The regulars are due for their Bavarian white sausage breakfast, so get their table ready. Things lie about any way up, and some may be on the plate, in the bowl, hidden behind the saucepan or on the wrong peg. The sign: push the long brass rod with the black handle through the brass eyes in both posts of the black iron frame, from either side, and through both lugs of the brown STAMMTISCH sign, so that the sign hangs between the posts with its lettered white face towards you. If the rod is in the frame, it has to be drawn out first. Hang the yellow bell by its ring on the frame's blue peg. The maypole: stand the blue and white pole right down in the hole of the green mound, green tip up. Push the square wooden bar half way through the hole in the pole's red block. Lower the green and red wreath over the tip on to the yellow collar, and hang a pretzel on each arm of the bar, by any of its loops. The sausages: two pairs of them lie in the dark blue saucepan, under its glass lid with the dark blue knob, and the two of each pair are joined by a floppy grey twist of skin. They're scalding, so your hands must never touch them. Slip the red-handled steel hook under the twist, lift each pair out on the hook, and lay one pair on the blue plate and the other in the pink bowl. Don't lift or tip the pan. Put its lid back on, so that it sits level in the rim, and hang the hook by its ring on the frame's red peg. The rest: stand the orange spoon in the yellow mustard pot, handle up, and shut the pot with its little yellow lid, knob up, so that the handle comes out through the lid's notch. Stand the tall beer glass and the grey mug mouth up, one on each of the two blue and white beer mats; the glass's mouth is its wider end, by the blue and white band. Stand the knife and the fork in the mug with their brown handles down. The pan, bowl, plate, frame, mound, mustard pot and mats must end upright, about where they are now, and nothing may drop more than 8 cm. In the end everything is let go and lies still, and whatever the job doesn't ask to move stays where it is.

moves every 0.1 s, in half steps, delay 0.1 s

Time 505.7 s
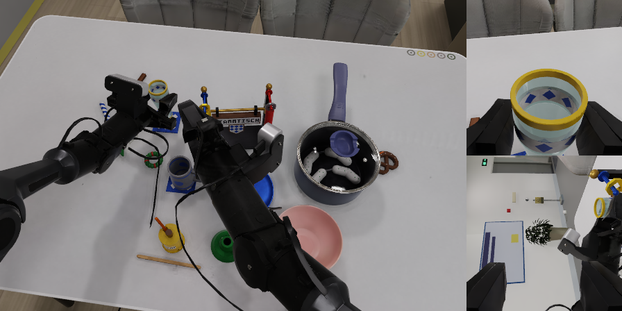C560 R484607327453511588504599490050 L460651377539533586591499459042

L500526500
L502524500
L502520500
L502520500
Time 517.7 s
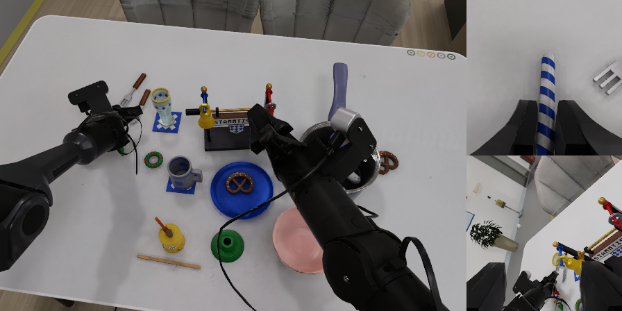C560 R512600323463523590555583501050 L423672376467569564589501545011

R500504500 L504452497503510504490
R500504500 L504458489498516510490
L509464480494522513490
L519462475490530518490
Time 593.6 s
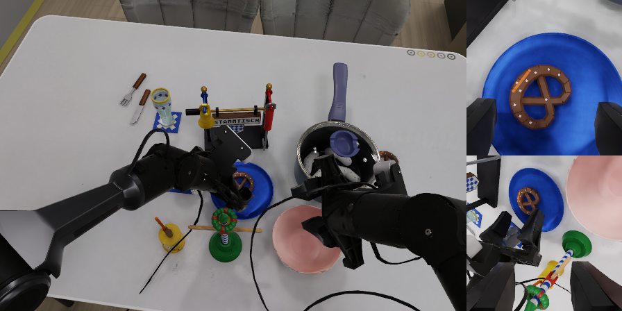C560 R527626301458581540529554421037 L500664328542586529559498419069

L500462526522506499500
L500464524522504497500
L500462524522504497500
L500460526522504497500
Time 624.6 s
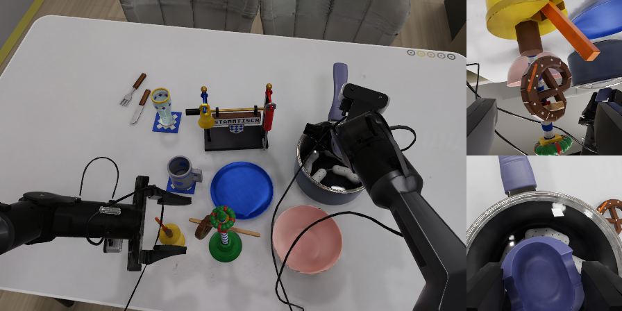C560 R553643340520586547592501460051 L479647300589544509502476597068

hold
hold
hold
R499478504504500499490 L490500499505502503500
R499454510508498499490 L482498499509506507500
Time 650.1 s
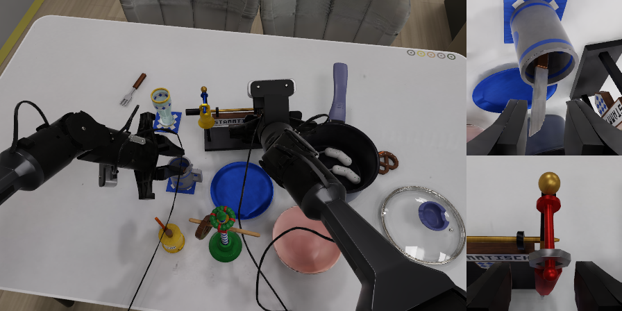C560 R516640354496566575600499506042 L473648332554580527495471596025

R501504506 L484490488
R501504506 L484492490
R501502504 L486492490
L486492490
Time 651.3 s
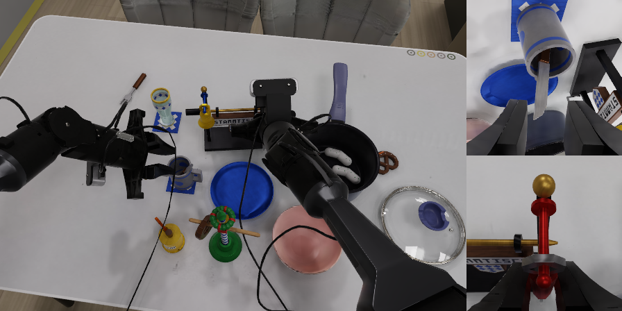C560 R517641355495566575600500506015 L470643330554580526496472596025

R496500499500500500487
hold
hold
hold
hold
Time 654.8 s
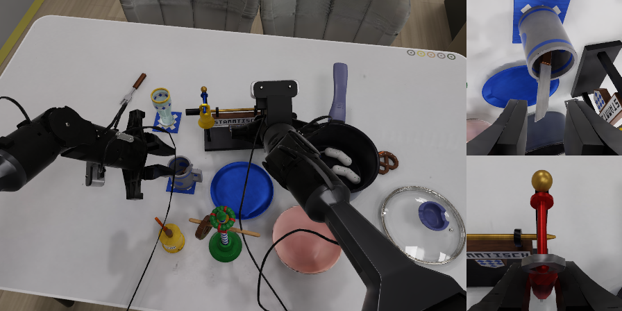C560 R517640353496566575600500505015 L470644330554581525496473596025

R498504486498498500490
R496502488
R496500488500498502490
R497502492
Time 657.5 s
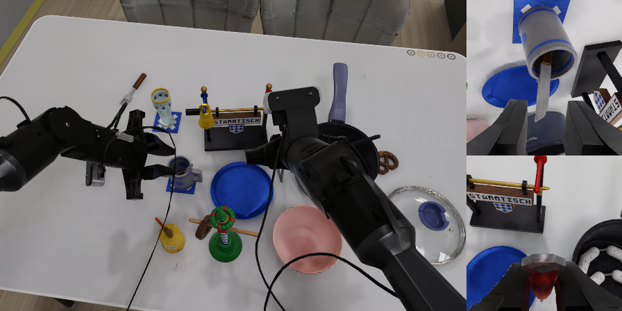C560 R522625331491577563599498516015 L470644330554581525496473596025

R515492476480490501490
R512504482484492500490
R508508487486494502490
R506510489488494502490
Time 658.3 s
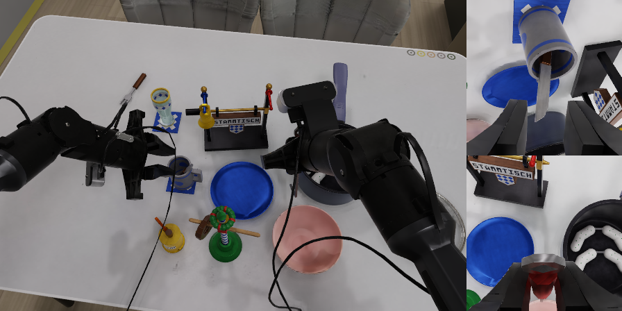C560 R526623326487585551597500524015 L470644330554581525496473596025

R498508498494500503490
R496508499494500503490
R498508498
R498508500
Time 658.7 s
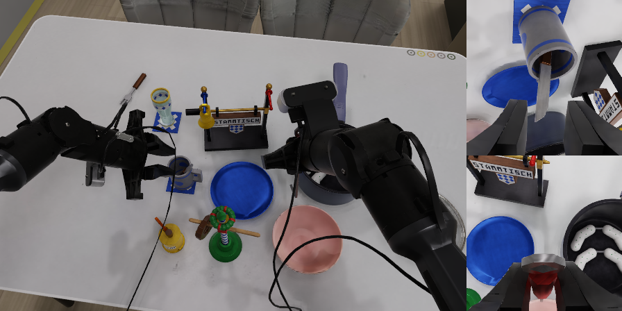C560 R526623325487585551597500524015 L470644330554581525496473596025

R498508500
R498508500
R498510500
R500506500
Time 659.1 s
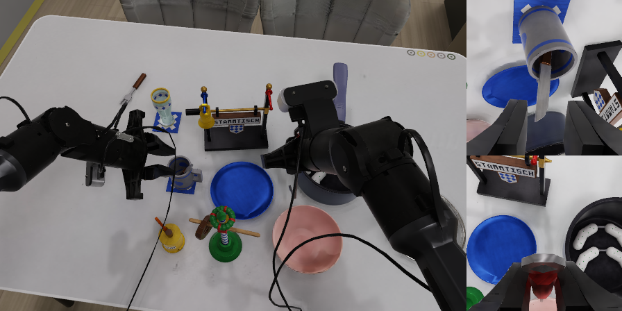C560 R525623325486586550597501524015 L470644330554581525496473596025

hold
hold
hold
R508482499503500504490
R514462498505500505490
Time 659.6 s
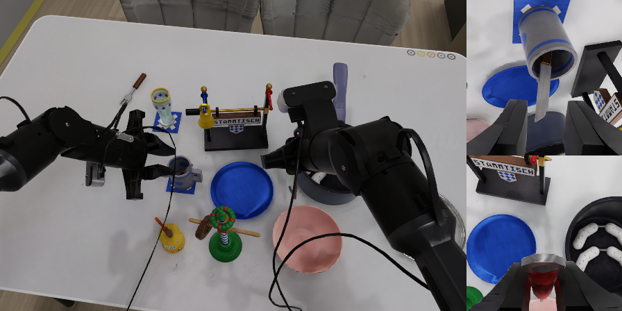C560 R526624325486586549597501524015 L470644330554581525496473596025

R537444507511500506490
R557430514515500508490
R571448526519500507490
R573474532519500505490
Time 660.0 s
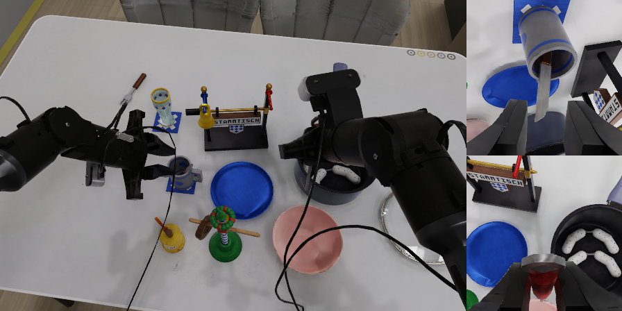C560 R533617327484583553597504524015 L470644330554581525496473596025

R566490535517500504490
R562504537519500503490
R562512539519502503490
R554518537517502504490
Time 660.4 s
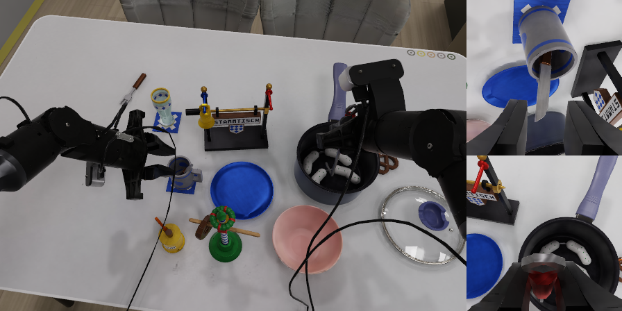C560 R545616332483579559597503524015 L470644330554581525496473596025

R545518532512502502490
R524530523510502502490
R508542515507502503490
R499562510505502503490
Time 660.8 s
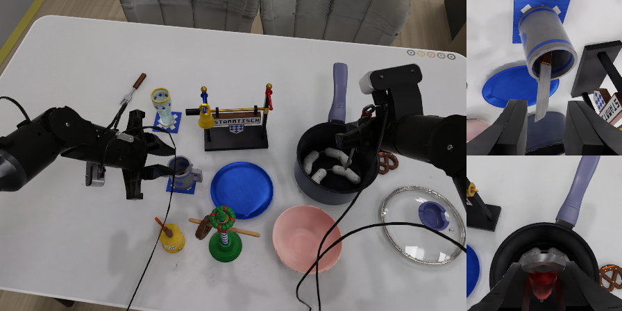C560 R552621336483576563597502524015 L470644330554581525496473596025

R499574508505504503490
R501570506505504503490
R501564506505504503490
R499562506
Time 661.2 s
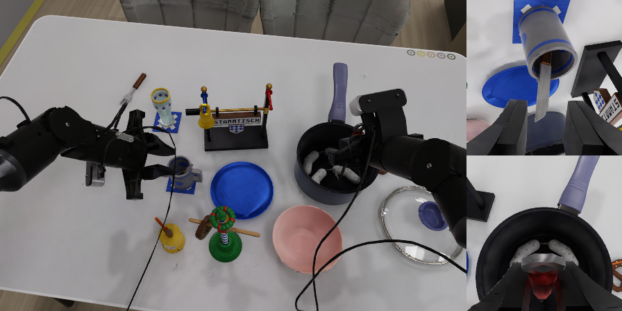C560 R552634336483576562597502524015 L470644330554581525496473596025

R499554508
R499548508502502502490
R496524515
R493504519
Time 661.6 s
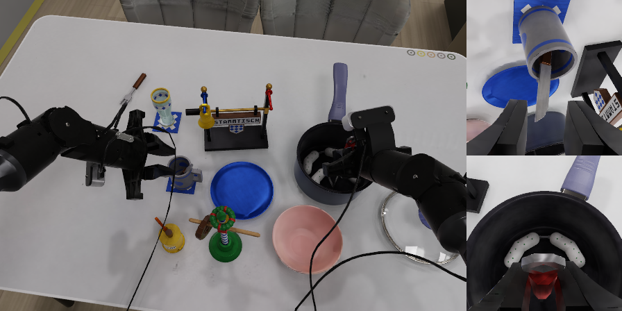C560 R552643336482576562597503524015 L470644330554581525496473596025

R491500524
R490498528
R488496528502502502490
R486494526
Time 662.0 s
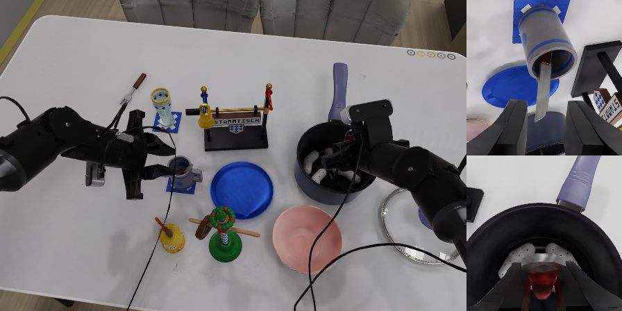C560 R553643340484575564597501523015 L470644330554581525496473596025

R488490514505502503490
R492486501507502505490
R494476489511500506490
R497468478515500508490
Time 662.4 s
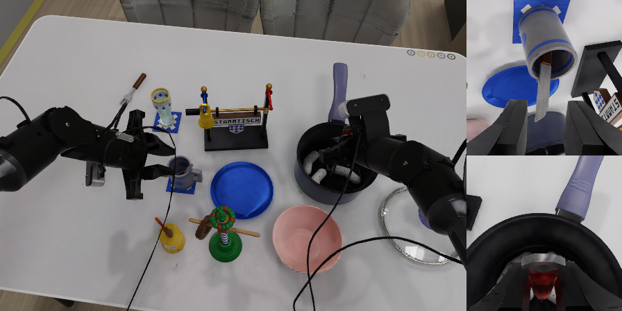C560 R552643343483574565597502523015 L470644330554581525496473596025

R498458472520500509490
R502448473522502509490
R505424479521502507490
R505404481519504505490
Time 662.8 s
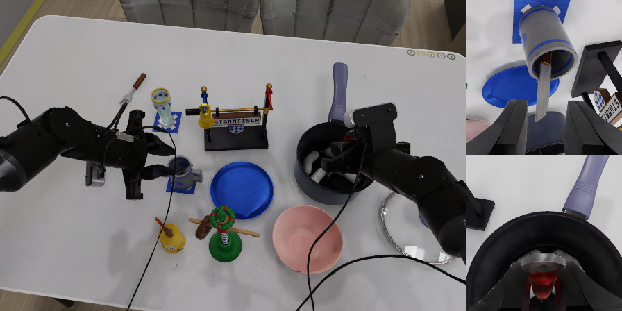C560 R551639338479569570597503525015 L470644330554581525496473596025

R505386481519504505490
R503380477517502506490
R502380475515500506490
R502380475517502506490
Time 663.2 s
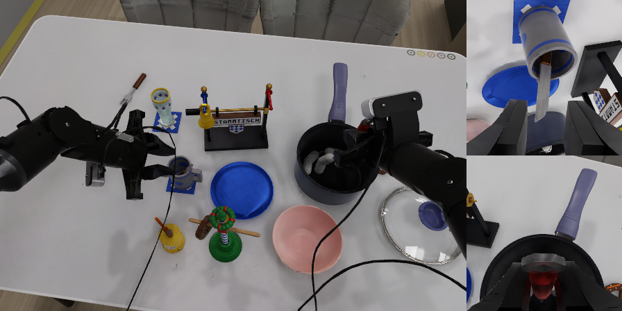C560 R553623336480562576597501525015 L470644330554581525496473596025

R503398479515502504490
R502414484513502504490
R501440490509502505490
R499456494507502505490
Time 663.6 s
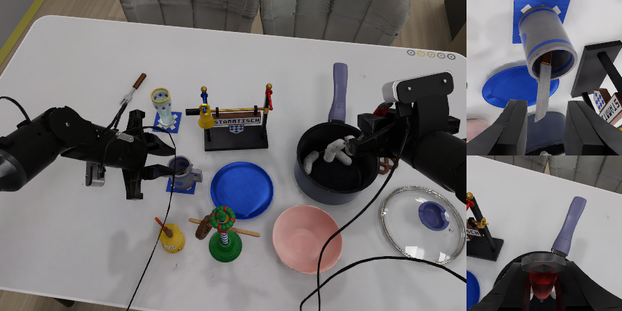C560 R554609333479557580597499526015 L470644330554581525496473596025

R500470498505502505490
R500476500505504505490
R500478500505504505490
R498480500505504505490
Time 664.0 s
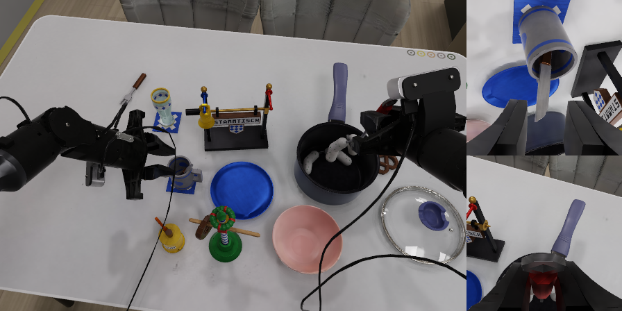C560 R554607332479557580597499526015 L470644330554581525496473596025

R498478500505502505490
R498478500507502505490
R498482502505502505490
R498488502
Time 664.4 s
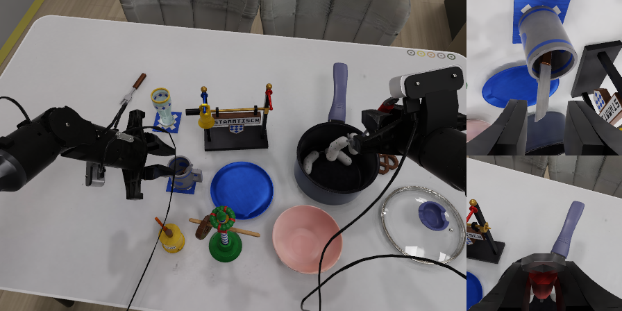C560 R554606332479556580597500525015 L470644330554581525496473596025

R500494502
hold
hold
hold
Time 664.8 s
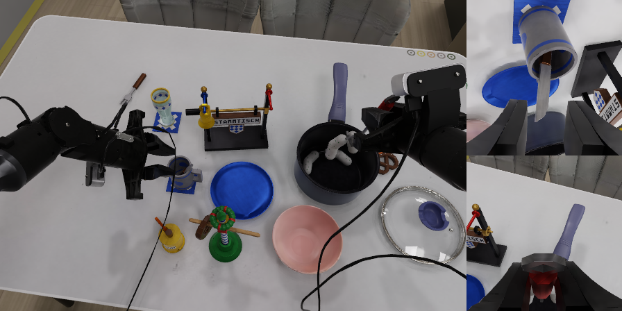C560 R553605332479555581597501525015 L470644330554581525496473596025

hold
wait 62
R478496491500492500490
R455494482500486500490
R429494472498476500490
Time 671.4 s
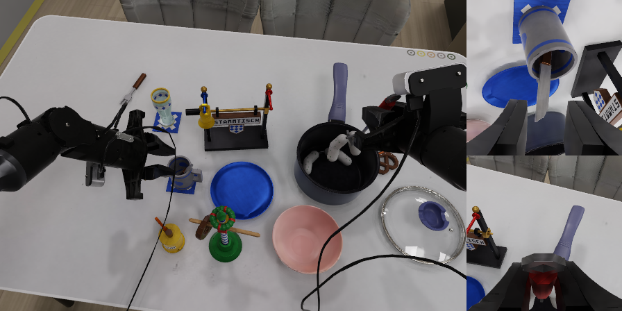C560 R553604332478554581597502525015 L470644330554581525496473596025

R412500464496470501490
R416504464496470501490
R416508464496470501490
R412510464496470501490
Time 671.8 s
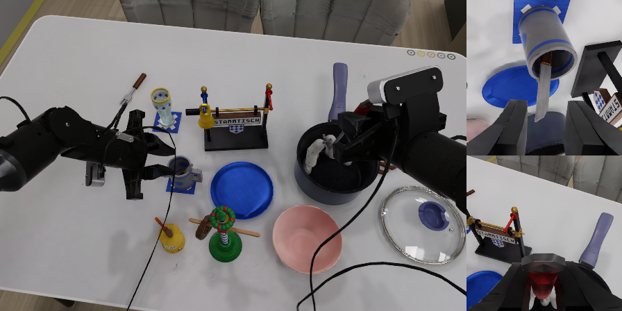C560 R541602327468553578593502537015 L470644330554581525496473596025

R416512466494472501490
R416528468494472501490
R417546470494470499490
R425550473494472499490
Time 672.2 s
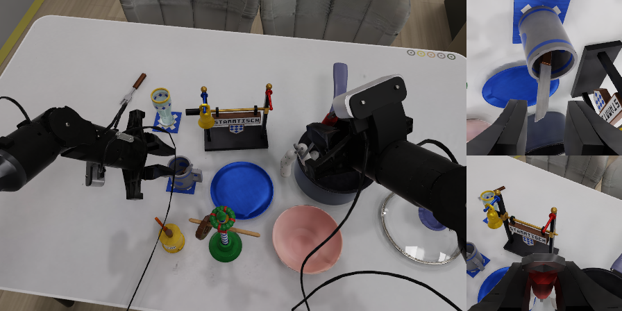C560 R529603323457553573587503549015 L470644330554581525496473596025

R432560480494476499490
R439572485494478501490
R444578488492480501490
R441582486492478499490
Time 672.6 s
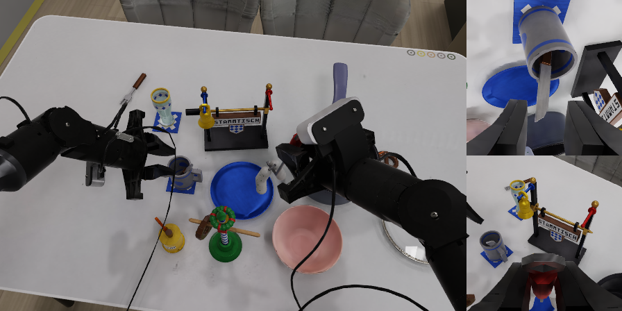C560 R519610319449554567580503559015 L470644330554581525496473596025

R437582481492476499490
R449580481492480501490
R461578483492484501490
R470570486492486501490
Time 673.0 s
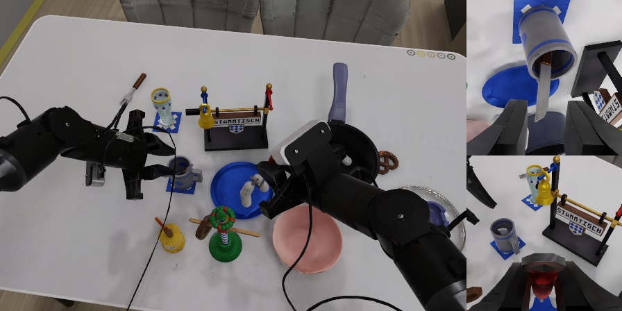C560 R512621318445555563576503565015 L470644330554581525496473596025

R472562488492486503490
R465544495492486501490
R458528504492488501490
R451518513490490499490
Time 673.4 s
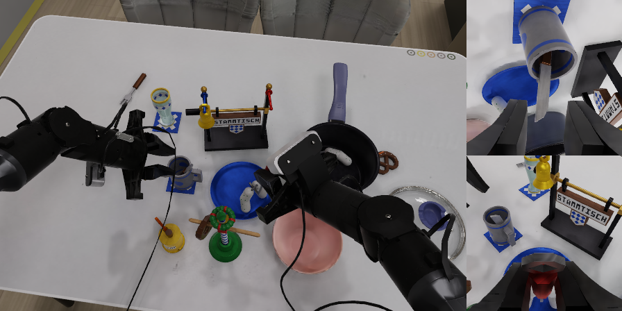C560 R512629320446556563576501565015 L470644330554581525496473596025

R448512518492488499490
R450516517490488498490
R452520517487490496490
R456524517487492494490
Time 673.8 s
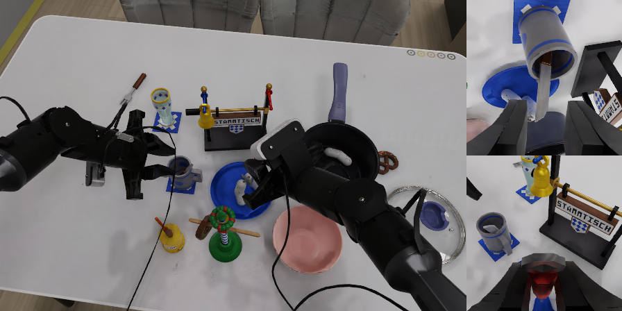C560 R507631326447558562577501564015 L470644330554581525496473596025

R458526516487492492490
R462528518484492488490
R466530519484494486490
R470532517482494485490
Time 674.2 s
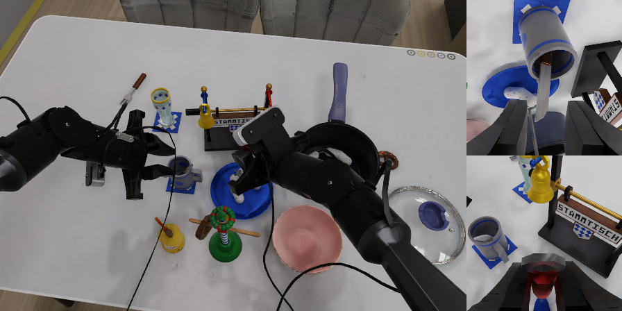C560 R503634332451564559577500564015 L470644330554581525496473596025

R471534512479494483490
R475530508479496481490
R481526505479496481490
R491518495486496486490
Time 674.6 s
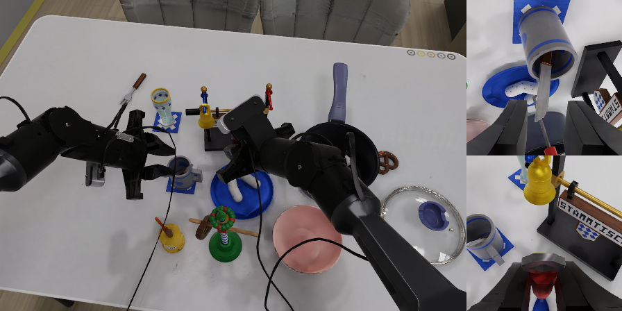C560 R499638336456572553577500564015 L470644330554581525496473596025

R500512486491496491490
R508510475493496495490
R514510470495496495490
R519506465497496496490
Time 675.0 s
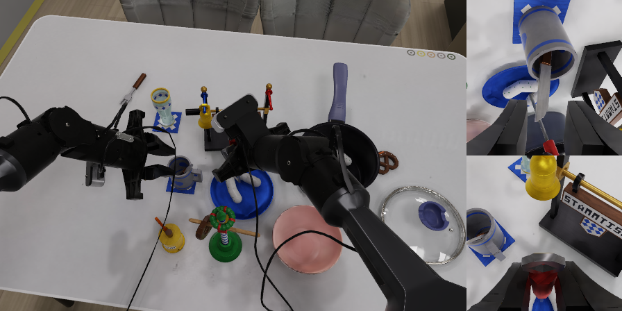C560 R498641336458576550577501564015 L470644330554581525496473596025

R522494469
R520486473504496501490
R520484473504496501490
R515472478
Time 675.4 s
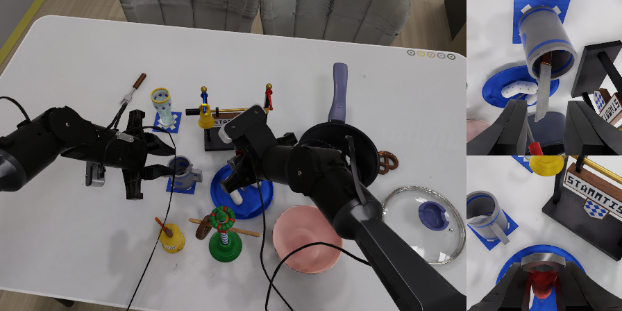C560 R501641331458576549577502564015 L470644330554581525496473596025

R510460482
R506448485
R506444483
R506456485
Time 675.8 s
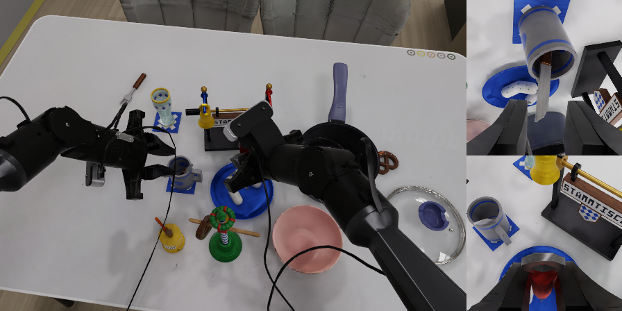C560 R503635330457575550577501564015 L470644330554581525496473596025

R506470487
R504486487
R504494489
R502496490
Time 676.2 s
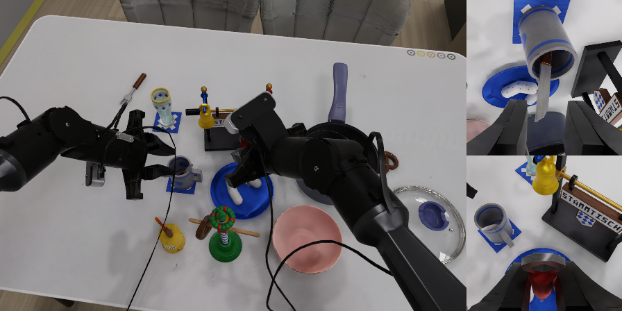C560 R503630329456575550576501564015 L470644330554581525496473596025

R503494492
R503494492
R503494492
R503496492
R501498496
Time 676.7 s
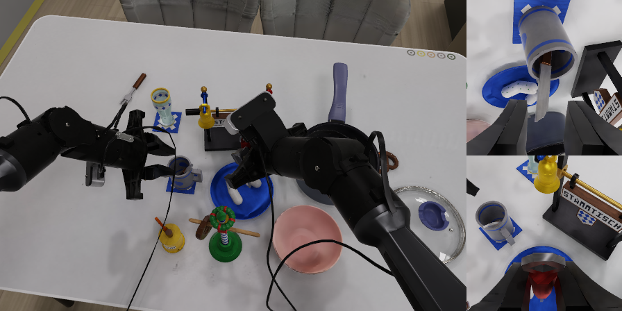C560 R503630329457575549576501565015 L470644330554581525496473596025

hold
hold
hold
R513498506498506500490
R526494512496512501490
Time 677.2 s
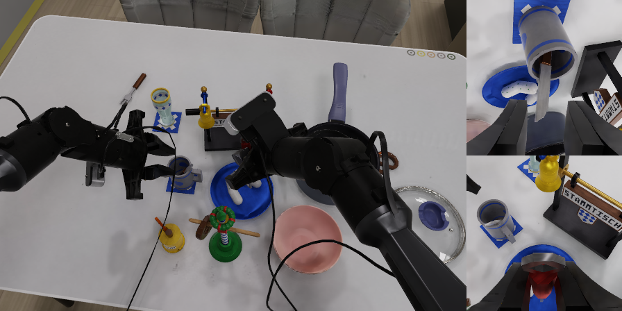C560 R503629328457576549576501565015 L470644330554581525496473596025

R546486522490520501490
R554484524486526502490
R543490518488520502490
R539502515488518500490
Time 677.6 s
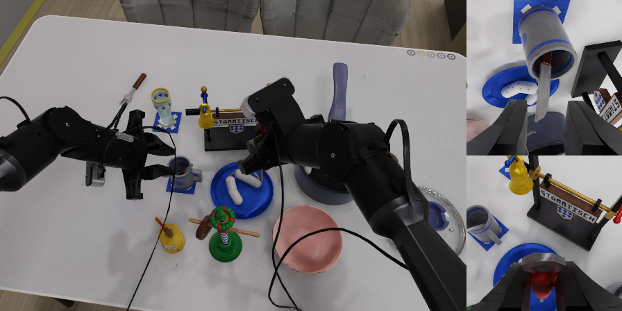C560 R510625332462577551582504556015 L470644330554581525496473596025

R534508513488516500490
R534508513488518500490
R528508512492514499490
R522510509492512499490
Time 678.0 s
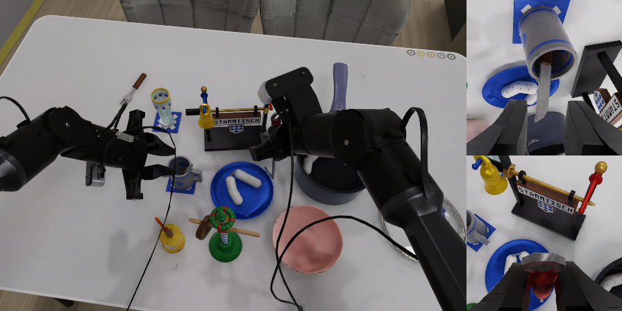C560 R516623334466579550587507548015 L470644330554581525496473596025

R519510507494508499490
R519510507494508499490
R519510507494508499490
R515510508496506499490
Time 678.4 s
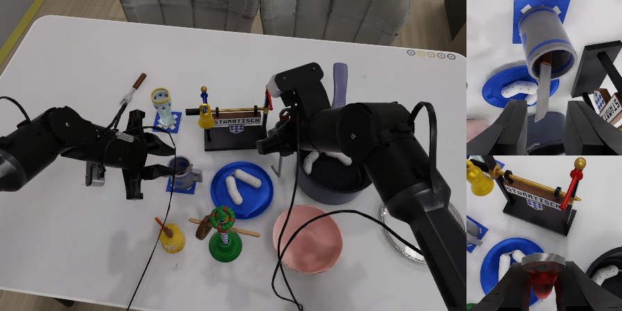C560 R520623335469581550590508543015 L470644330554581525496473596025

R513510506496506499490
R513510506496506499490
R509510507496506499490
R507512505
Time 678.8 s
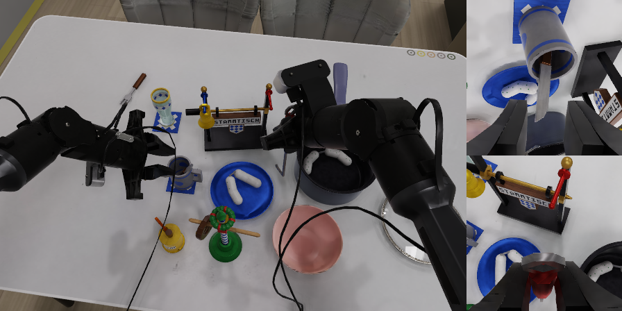C560 R522622335471581550591508540015 L470644330554581525496473596025

R503514504
R503514504
R503514504
R502514502
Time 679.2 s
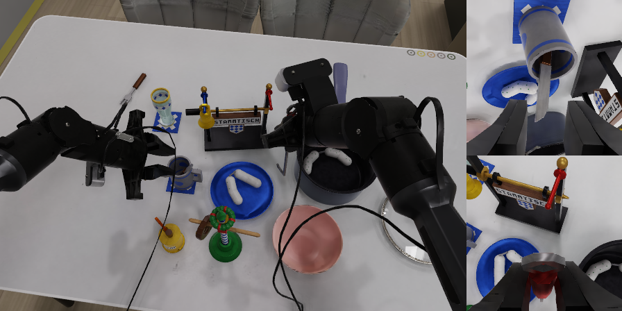C560 R522622335471581550592509539015 L470644330554581525496473596025

R500510502
R500506502
R500504500
hold
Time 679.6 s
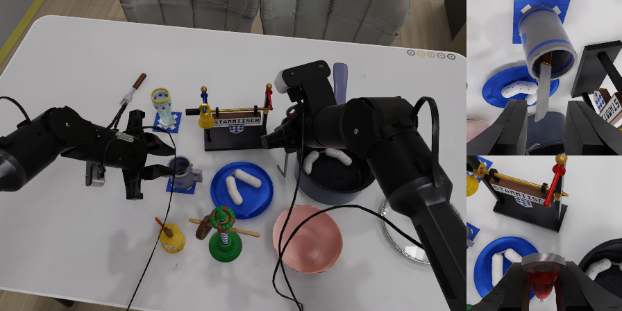C560 R522624336472582550592508538015 L470644330554581525496473596025

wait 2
R507480503504502501490
R513460506507504503490
R539442515512510502490
R562430521516512502490
R577448527516514500490
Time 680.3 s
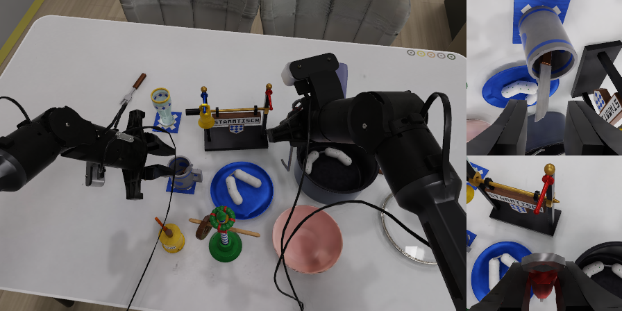C560 R526620338473580553593508536015 L470644330554581525496473596025

R583472530514514498490
R575488531512512496490
R572500536514510496490
R571510540514510496490
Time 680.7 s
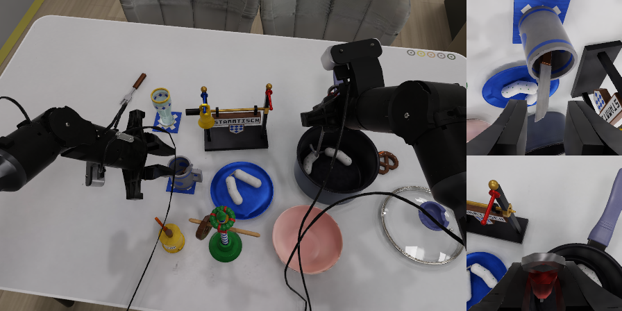C560 R540616342479578559596505528015 L470644330554581525496473596025

R547510531512508496490
R536514525508506499490
R532512524508506499490
R523526519508504499490
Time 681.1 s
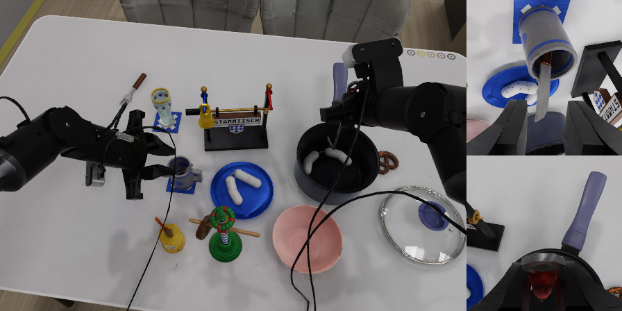C560 R548618346483576563597502523015 L470644330554581525496473596025

R512542514506502499490
R504562512
R499574510
R499566510
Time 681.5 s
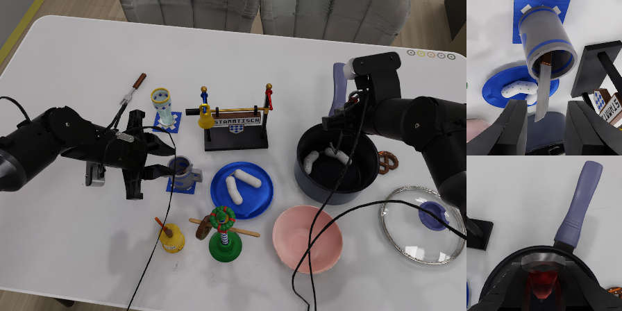C560 R550627347485576563597501522015 L470644330554581525496473596025

R501562508
R501558508
R501552508
R501544510504500499490
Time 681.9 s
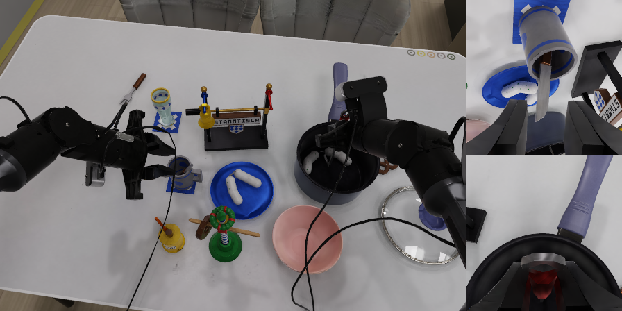C560 R550639347484576563597502523015 L470644330554581525496473596025

R498522516
R497502523
R494496527
R492496529
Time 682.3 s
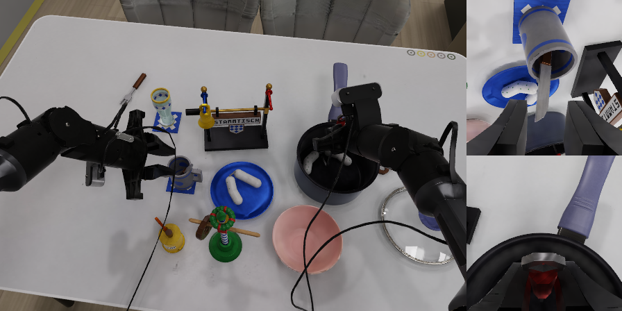C560 R550643349484575564597501523015 L470644330554581525496473596025

R490492528502500500490
R488490528
R490486516506498501490
R494482503508498501490
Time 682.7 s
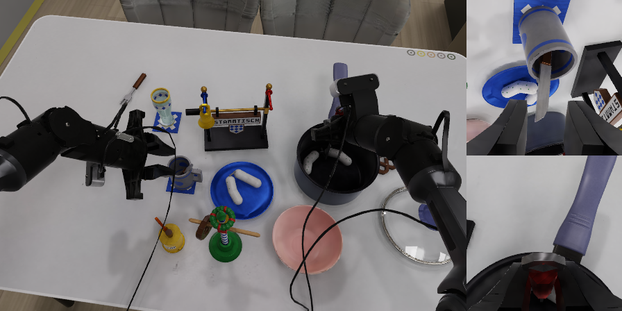C560 R550643354485575565598501522015 L470644330554581525496473596025

R497474490512498502490
R499464482517500504490
R502456473521500505490
R506448473525500504490
